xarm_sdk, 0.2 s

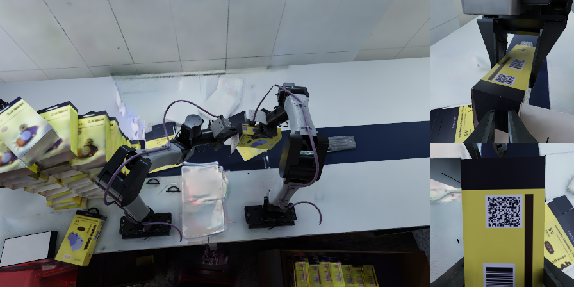R 296 -207 190, 3 56 -83, 100 -8 -2, 44. L 291 -121 210, 24 -95 -22, -97 -24 -2, 11. Camera -145 -22 968, 46 -3 -89, -8 -100 -1
right.set_servo_cartesian([295.8, -207.3, 189.7, -178.8, -34.3, 84.9])
right.set_gripper_position(417)
left.set_servo_cartesian([291.3, -120.6, 209.8, -175.7, -77.4, -80.4])
left.set_gripper_position(100)

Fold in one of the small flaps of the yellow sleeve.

right.set_gripper_position(317)
left.set_servo_cartesian([295.0, -120.1, 202.7, -168.0, -78.2, -87.5])
left.set_gripper_position(95)
